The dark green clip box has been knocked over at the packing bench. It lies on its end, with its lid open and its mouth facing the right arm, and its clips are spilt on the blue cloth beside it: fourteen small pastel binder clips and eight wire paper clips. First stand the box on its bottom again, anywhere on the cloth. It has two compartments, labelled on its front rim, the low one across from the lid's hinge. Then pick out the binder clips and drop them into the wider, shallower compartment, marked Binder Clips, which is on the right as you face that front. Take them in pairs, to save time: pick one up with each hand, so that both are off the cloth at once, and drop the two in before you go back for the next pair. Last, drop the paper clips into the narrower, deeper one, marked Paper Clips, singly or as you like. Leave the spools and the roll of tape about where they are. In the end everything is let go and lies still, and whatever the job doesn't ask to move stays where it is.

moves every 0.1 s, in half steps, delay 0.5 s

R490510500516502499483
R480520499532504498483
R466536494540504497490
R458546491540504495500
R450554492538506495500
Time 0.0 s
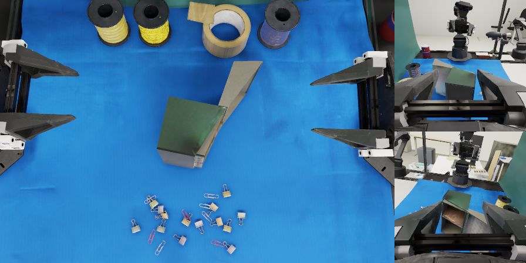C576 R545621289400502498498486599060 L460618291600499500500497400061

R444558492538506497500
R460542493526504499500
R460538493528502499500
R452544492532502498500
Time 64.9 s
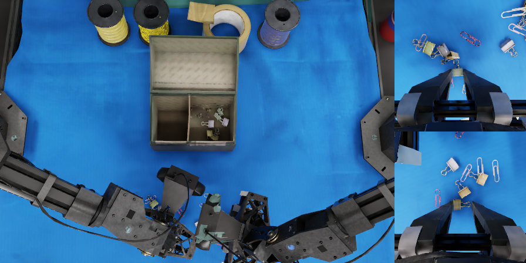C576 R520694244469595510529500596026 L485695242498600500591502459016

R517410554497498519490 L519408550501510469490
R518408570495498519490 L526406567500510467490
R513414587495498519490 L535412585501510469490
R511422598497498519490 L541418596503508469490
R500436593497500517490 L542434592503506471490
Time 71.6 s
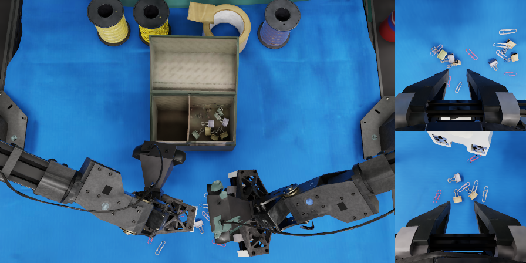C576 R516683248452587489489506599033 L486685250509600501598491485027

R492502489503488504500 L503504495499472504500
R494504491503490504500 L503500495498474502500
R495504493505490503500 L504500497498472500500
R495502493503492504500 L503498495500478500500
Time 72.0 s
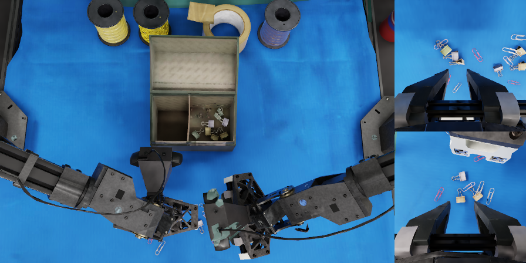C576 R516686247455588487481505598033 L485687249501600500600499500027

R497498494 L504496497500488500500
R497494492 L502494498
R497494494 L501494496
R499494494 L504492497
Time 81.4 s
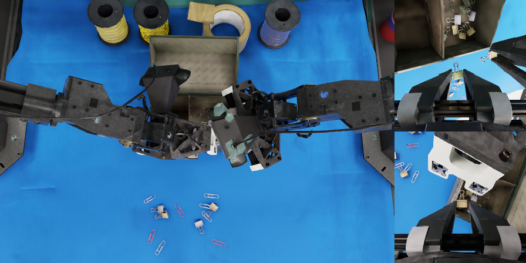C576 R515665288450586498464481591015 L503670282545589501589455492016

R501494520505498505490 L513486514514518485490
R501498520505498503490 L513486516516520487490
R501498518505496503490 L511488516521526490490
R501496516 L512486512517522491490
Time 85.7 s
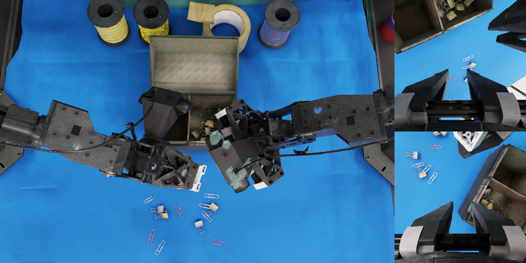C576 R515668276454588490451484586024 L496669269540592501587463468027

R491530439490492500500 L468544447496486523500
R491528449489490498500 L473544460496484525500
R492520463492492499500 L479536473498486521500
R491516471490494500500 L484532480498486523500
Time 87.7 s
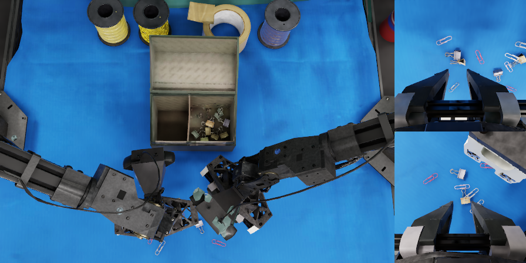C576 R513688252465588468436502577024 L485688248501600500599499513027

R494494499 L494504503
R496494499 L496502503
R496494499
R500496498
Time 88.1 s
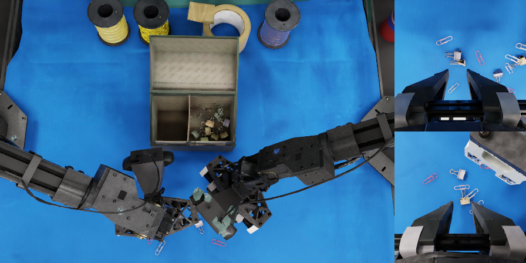C576 R513688252465588468436502577024 L485689248500600500599500514027

hold
R503506506504500499508 L498508502502486500514
R506512511508500497508 L499514506504472501514
R504512510508500497505 L499512506504478501509
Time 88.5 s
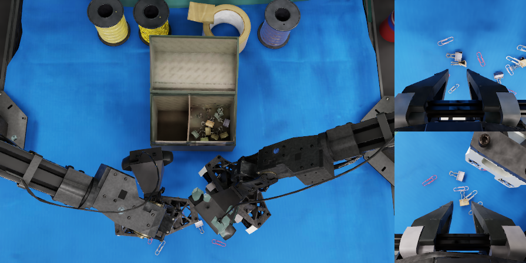C576 R512688252464588468436502577024 L484689248499600500599501515027

R505516505 L497516505502492502500
R504518501 L498518502
R504518499 L498514502
R504520499 L496516501
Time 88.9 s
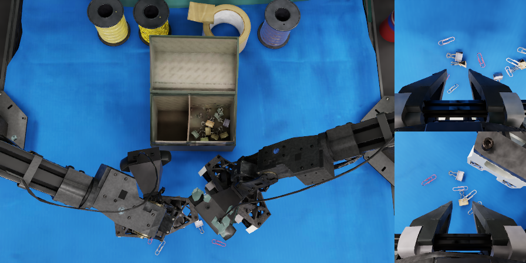C576 R512688253464588469436501576029 L484689249499600500598501521036

R506522499 L496518503
R504524499 L496518503
R506526499 L496520503
R506520499 L495516505
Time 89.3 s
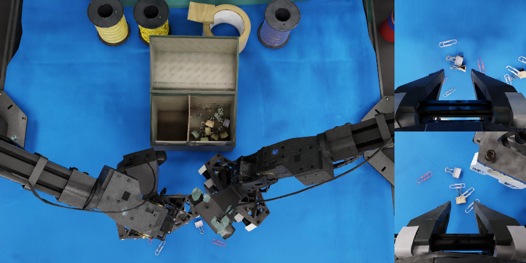C576 R512689254464589471436499577031 L484691249499600501596501528041

R508516501 L494510503
R508512499 L494506503
R508512501 L494506503
R508512501 L494504503
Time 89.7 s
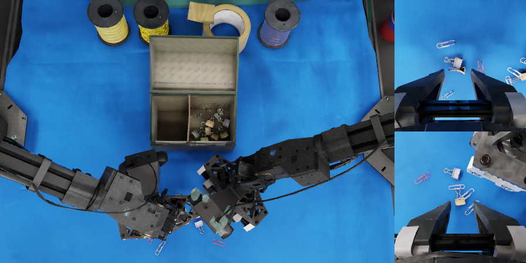C576 R512691254464589471436499577031 L485694249499600501596501528041

R508512501 L496504503
R508508499
R506506499
R504504499
R506504499
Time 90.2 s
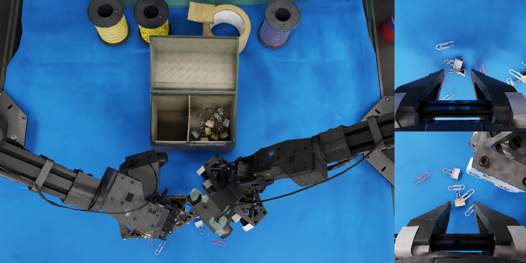C576 R512692254464589471436499577031 L485695249499600501596501528041

R504502499
hold
hold
hold
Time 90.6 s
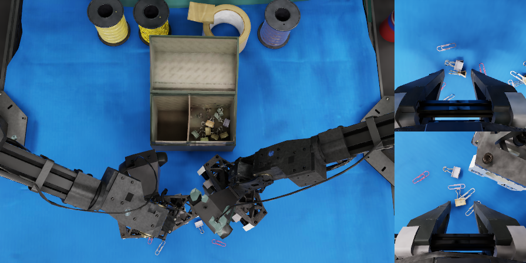C576 R512693254465589471436500577031 L484695249499600502596501528041

R502500498500500498477 L498500500502500502467
R502500498500500498477 L500500500502500502467
R502500498500500498487 L500500500500500502480
R500498498500500500493 L502500498500500500483
R498498498500500500493 L502498498500500500483
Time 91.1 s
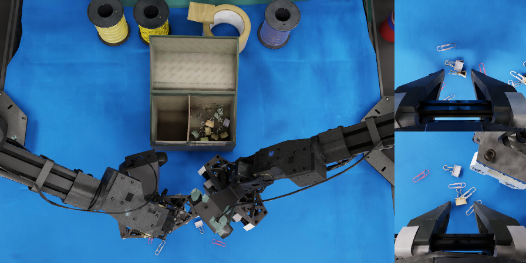C576 R512693254465589471436500577032 L484695249499600502596501528041

R500500500500500500493 L502500498500500500483
R500494498 L500494498
R498488498 L502488498
R498474498 L502476498
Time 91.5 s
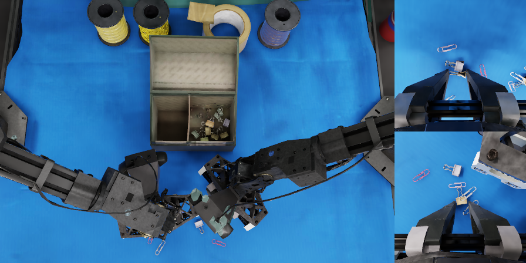C576 R513694254465589471436500577016 L484695249498600502596501528026

R498464498 L506464497
R494454499 L508456497
R490448500 L507448495497500494490
R487458498499500506490 L507458495497500494490
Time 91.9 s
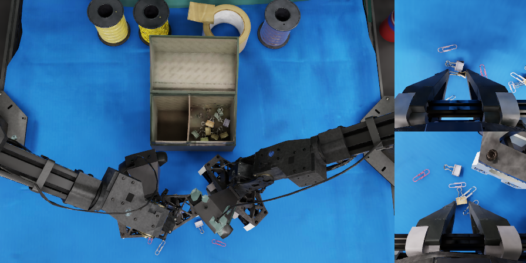C576 R513694254466589471436500577016 L484695250497600503596502528026

R487468498499500506490 L507470495497500494490
R487476498499500506490 L508478497
R487478498497502507490 L508480497
R488478500497502507490 L508480497
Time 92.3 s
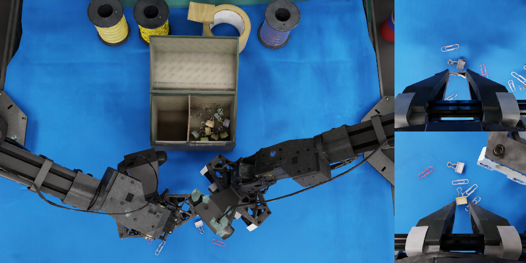C576 R514690254468591472436502576016 L483692250495600503596504528026

R487478498497502507490 L508480497
R488484500 L505486495
R492490501 L503492495
R496494501 L504496499
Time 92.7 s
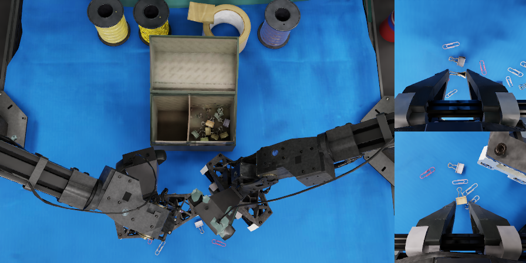C576 R514689254469591472435501576016 L483690250495600503596503528026

hold
hold
hold
hold
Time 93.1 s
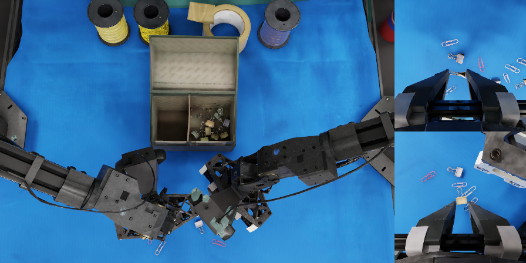C576 R513687254466590471436501577016 L484688249497600502596502528026

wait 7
R501488506505500503490 L503486506501508496490
R500472514507500505490 L508470511500516490490
R502454532510502510490 L519454529501524482490
R507448550514502512490 L524452547502530479490
R511446573516504511490 L534452569504532477490
R513450589516506509490 L542452580506532477490
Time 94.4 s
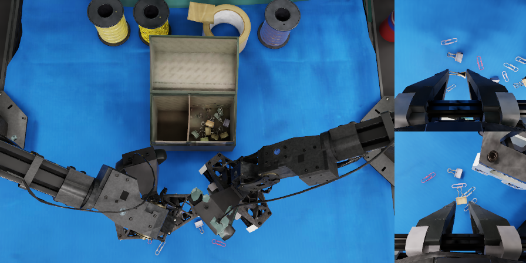C576 R513686254466589471436500577016 L484688249498600502596501527026

R514458591514506508490 L543460582507528481490
R515468587511504506490 L540470576507524483490
R515478577511502504490 L534478565507522484490
R515488577511504504490 L534482567507524483490
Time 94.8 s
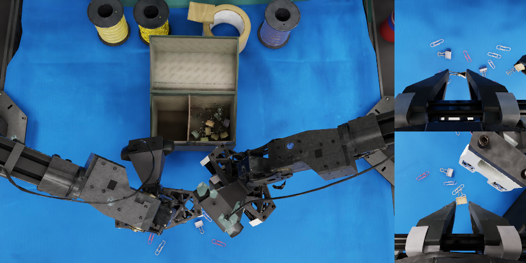C576 R512677259458588477436490576016 L489679253510599501599490511026

R513490577511504506490 L537486571509526482490
R511498561509504505490 L526494558508518486490
R510502557511504506490 L521498553509520484490
R509508551511504506490 L520500547509524482490
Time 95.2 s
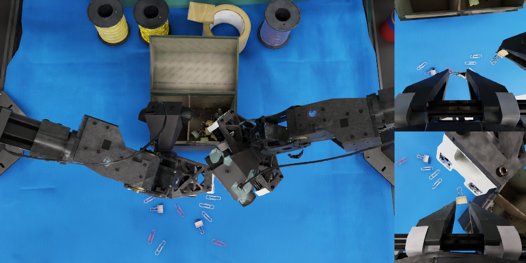C576 R513667274451586485439479577016 L497671266523597501597477492026

R509510539509502505490 L514504536508520486490
R508514537509502507490 L510506537509520484490
R510516533511504506490 L510510533511522484490
R508518525509504505490 L506508523510518486490
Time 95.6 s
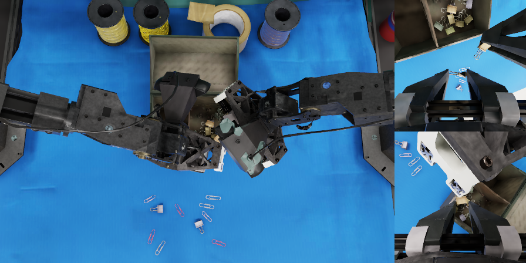C576 R514663287446584492442470576016 L504667278535594502591467476026

R508516521507502503490 L504510524512520488490
R508518521507502503490 L502512522514524489490
R507518519506502501490 L501510516513520492490
R507520515 L499512516513520496490
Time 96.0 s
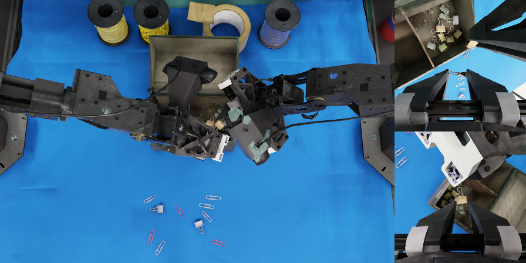C576 R514662293441581497444462574016 L507667283544590501584460462026

R509522517504502497490 L499512516518526497490
R509520515 L498512514514520498490
R508522513 L498512513510518500490
R508524513 L496516515511518502490
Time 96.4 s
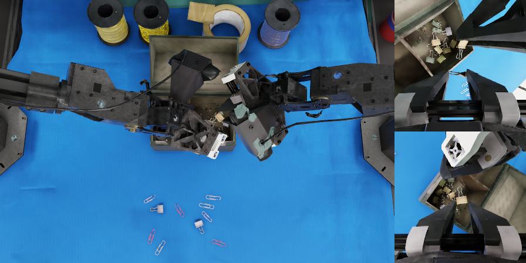C576 R514662296438578501447456572016 L508667287551586501574457448026

R508524513 L496516515509514503490
R508524509 L495516509504506501490
R509524503 L495516505
R508526501 L494516503
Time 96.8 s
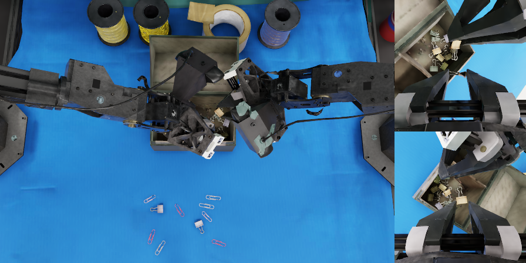C576 R514663299436577503447453571016 L509668289553584502565460435026

R508524501 L494514503
R506522501 L494514503
R504514501 L496512501
R502508502 L498508500
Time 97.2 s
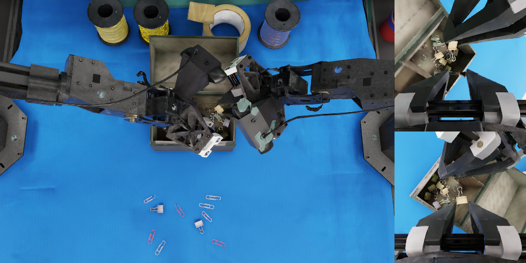C576 R514663300436577504448453571016 L509668290554584501559463429026

L498508500
L500506500
L500506500
hold
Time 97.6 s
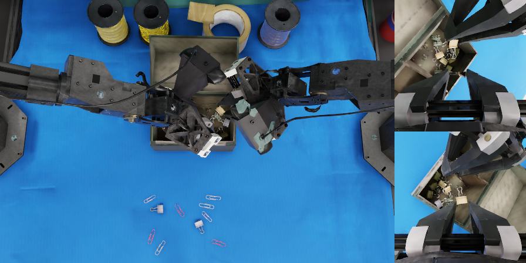C576 R515665300437578504447454571016 L509668290554584501559463428026

hold
hold
hold
R500496498500498502514 L498498500500500500514
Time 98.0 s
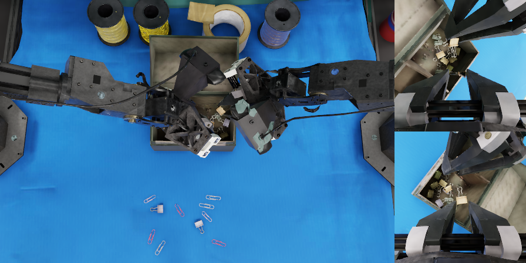C576 R515666300438578504447455571016 L509669291553585501560463428026

R499496496500498502512 L498496498500500500510
R498488486498500498509 L494486491498496502507
R496480474493502497500 L489478486495490507500
R486476446491502495500 L480476469491486508500
R478472423489502498500 L479468449489484506500
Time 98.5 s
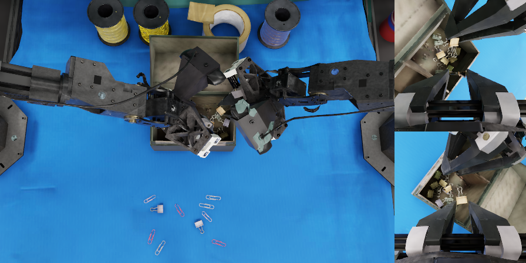C576 R515666300438578504447455572017 L509669291553585501560464428027

R479478428492498499500 L483470450492490503500
R481488428494498499500 L481478449492490503500
R479496425493500497500 L477482449493488505500
R476500411491500497500 L472488442493488505500
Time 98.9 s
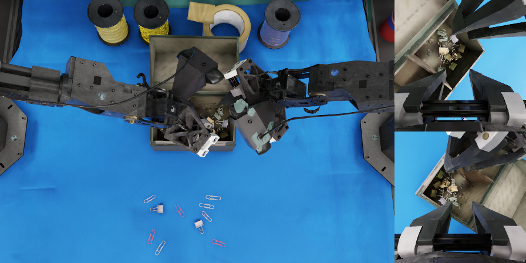C576 R516666299440580503448459574027 L506670290549587502565465432035

R482498434 L478490457494494503500
R481500436496498499500 L474496456497494505500
R480504430494500499500 L467502453495488507500
R479508414493500497500 L461508440493486507500
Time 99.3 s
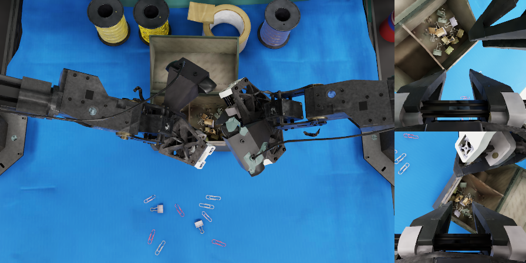C576 R513664287442582499449465579027 L502669283545589502573465441035

R484502432 L471502452495494505500
R483504436496498499500 L472504456497494505500
R480512430492500499500 L468512457495488507500
R479518416491500497500 L462518446493486509500
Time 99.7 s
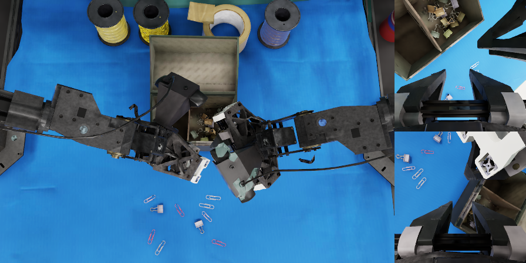C576 R511667275445583496450471582027 L498669275541591502579466449035

R485508436494498499500 L472512456497494507500
R483512438494498499500 L473522462497492509500
R483522436491502497500 L471530460495486509500
R482522434491502497500 L471534460496486511500
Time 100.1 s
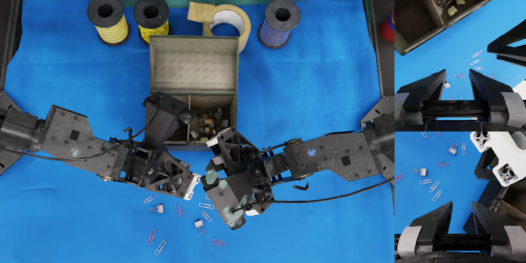C576 R509670266447584494451475583027 L493671268537593502583467455035

R485524440489500498500 L471534462496484513500
R485524448487502498500 L474536468494482513500
R489512461490502500500 L482526477496486511500
R489508470489502498500 L486524480496484511500
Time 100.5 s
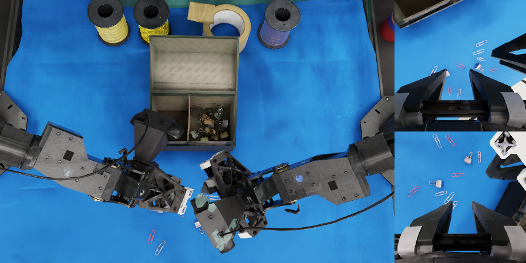C576 R507675256449586491451480585027 L489674261534594501587469463035

R489510471487502496500 L489524482494480513500
R492504477489502498500 L493516483495486509500
R491500483492504499500 L495512485495484507500
R489500486492504499500 L497512484495480507500
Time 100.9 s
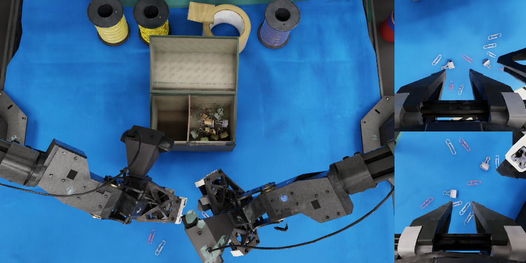C576 R506681248453587488453487587027 L485679256528596501593473473035

R490496488492502501500 L500508486497486505500
R490496490494502501500 L500506486496486503500
R488498492494504501500 L500506488496482501500
R489498496496504503500 L500506488496484501500
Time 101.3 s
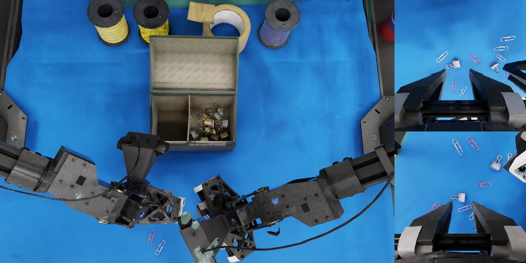C576 R506685245456588484455494589027 L483684255521598502596479484035

R489494496496504503500 L500508488496486501500
R489492496496504503500 L500512490496488501500
R489492498496504503500 L500510490496488501500
R489488496497502505500 L499506492498494500500
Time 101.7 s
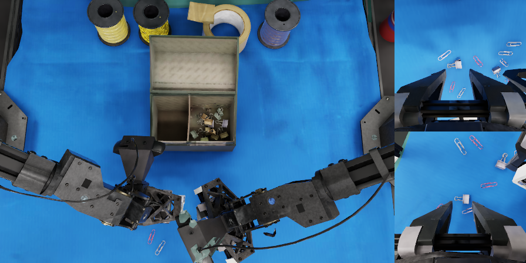C576 R506688243457589481458499591027 L482686254519598502598482495035

R491488495 L499502492
R493488497 L499500492
R493488497 L497500492
R493488497 L497500492
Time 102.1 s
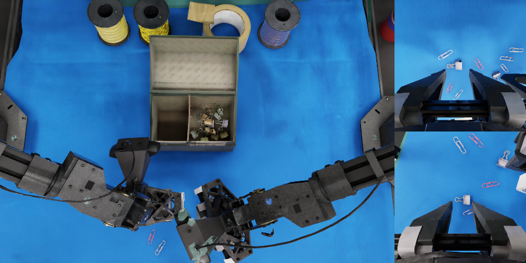C576 R506689243458589481460500592027 L482688254518598502598482504035

R493490497 L497498494
R493490497
R493490497
R495492497
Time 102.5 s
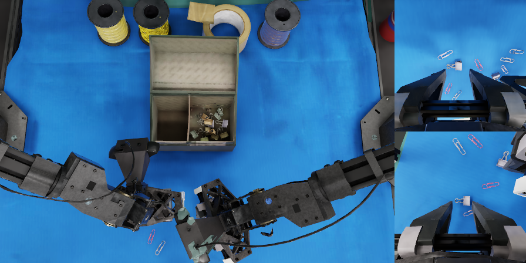C576 R505689243457588481461501592027 L483689253518598501598482506035

R498494500
R500494500
R500494500
R500494500
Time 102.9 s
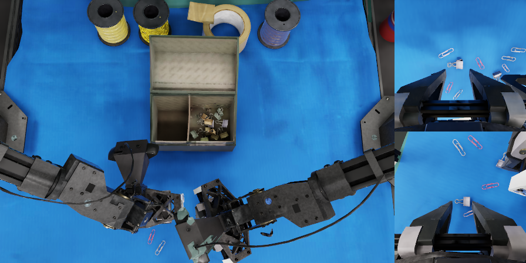C576 R505689243457588481461501592027 L482689253518598501598482506035

hold
hold
hold
hold
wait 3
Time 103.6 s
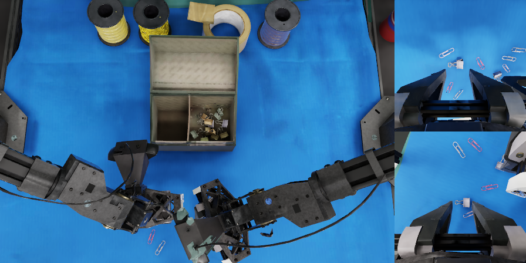C576 R505688242456588480461501592027 L482689252518598501598482506035

R500508500500502498514 L500506500
R502516500500502498514 L500514498500502502500
R502522500502500498509 L500520498
R502528502 L498526500
R504530501 L500520500
R504534501 L498520500
